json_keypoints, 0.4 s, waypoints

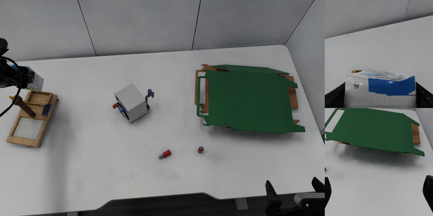R 102 -320 233, 87 -5 -50, -1 -100 8, 100. L 431 357 266, 60 -6 -80, -19 -98 -7, 60. Camera 12 -15 845, 45 -2 -89, -5 -100 0
{"right": {"points": [-1.7, -314.6, 292.5, 102.9, -260.7, 228.2, 102.0, -379.9, 238.0]}, "left": {"points": [359.5, 363.5, 362.3, 423.5, 317.3, 263.5, 438.3, 395.7, 268.8]}}

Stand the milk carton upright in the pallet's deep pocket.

{"right": {"points": [-1.6, -314.7, 292.6, 102.9, -260.8, 228.2, 102.0, -380.0, 238.0]}, "left": {"points": [419.0, 407.0, 291.9, 469.6, 378.0, 185.1, 477.8, 416.7, 185.8]}}
